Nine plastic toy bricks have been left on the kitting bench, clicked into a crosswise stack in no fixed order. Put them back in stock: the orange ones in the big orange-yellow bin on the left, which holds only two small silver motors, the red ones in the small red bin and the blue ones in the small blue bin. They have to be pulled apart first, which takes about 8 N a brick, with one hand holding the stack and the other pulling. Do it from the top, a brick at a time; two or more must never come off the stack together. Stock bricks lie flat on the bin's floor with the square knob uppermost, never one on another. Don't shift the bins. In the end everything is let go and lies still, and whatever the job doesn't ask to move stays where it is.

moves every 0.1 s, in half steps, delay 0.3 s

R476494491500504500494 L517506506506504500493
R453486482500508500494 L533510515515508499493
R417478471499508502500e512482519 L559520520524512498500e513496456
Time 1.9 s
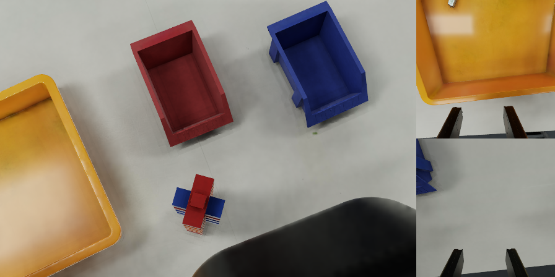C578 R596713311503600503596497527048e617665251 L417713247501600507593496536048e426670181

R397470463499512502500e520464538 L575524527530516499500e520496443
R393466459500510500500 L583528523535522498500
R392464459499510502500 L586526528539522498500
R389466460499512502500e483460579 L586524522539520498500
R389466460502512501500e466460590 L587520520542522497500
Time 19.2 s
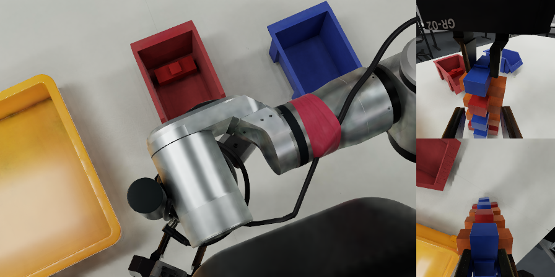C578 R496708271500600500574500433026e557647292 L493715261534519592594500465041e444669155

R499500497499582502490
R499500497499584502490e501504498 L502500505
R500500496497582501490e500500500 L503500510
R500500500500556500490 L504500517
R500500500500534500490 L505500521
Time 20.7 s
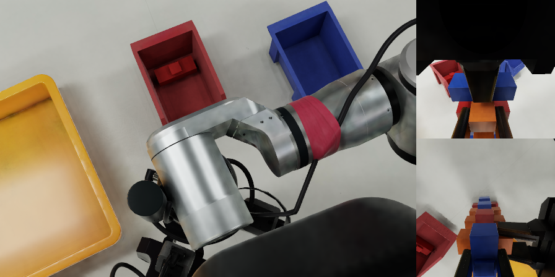C578 R495708272499600500465500406026e557647292 L496715267535519592594500465026e448672158

hold
R500498500
hold
R500492500e498480510
R500488500e498474512
R500484500
R501480498 L500504500
R500482500
R499486504
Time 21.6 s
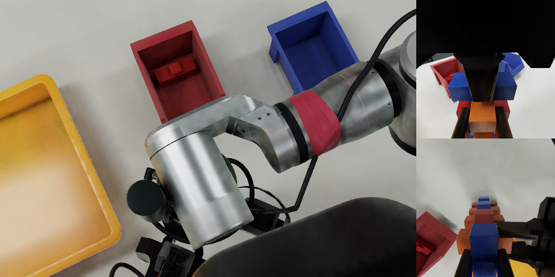C578 R495707272499600500465500406026e557644294 L496714267535519592594500465026e447672158

R499492502e498484506
Re498486506
hold
hold
hold
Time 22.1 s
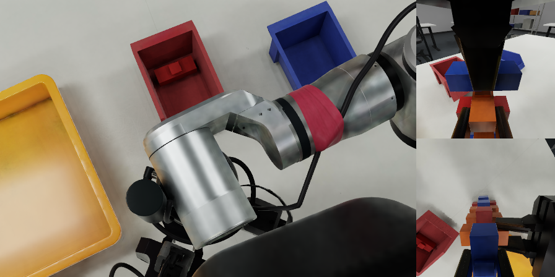C578 R495704271499600500465500406026e556641295 L495715267535519592594500465026e448672158

R512488519502494501490 L500500500500500500517
R524474539504488501490 L500500500500500500517
R544484575507480503490 L500500500500500500512
R559500597509470504490
R569526605510472502490
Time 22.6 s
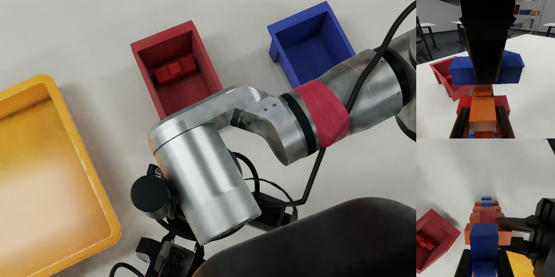C578 R497702274499600501469500405026e559639296 L495715267535520592594500465034e448672158

R569542601510472502490
R573546601509472499490 L492500482
R572542602511472500490 L486500463
R572538604511472500490 L487502456
R573536605511472498490 L489502462
